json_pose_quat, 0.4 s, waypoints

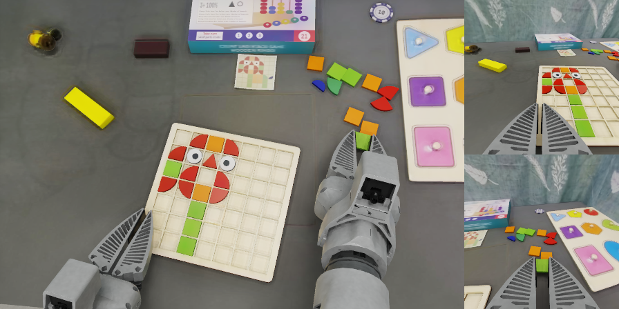R 539 -95 29, 80 -16 -58, -20 -98 1, 22. L 394 235 19, 81 -13 -58, -16 -99 0, 6. Camera 338 35 623, 27 11 -96, 9 -99 -9
{"right": {"position": [0.539, -0.095, 0.029], "rotation": [0.048, 0.884, -0.087, 0.457], "gripper": 0.022}, "left": {"position": [0.394, 0.235, 0.019], "rotation": [0.037, 0.885, -0.072, 0.459], "gripper": 0.006}}

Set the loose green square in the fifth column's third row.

{"right": {"position": [0.599, -0.001, 0.059], "rotation": [-0.074, 0.847, 0.067, 0.521], "gripper": 0.018}, "left": {"rotation": [0.038, 0.885, -0.072, 0.459], "gripper": 0.002}}
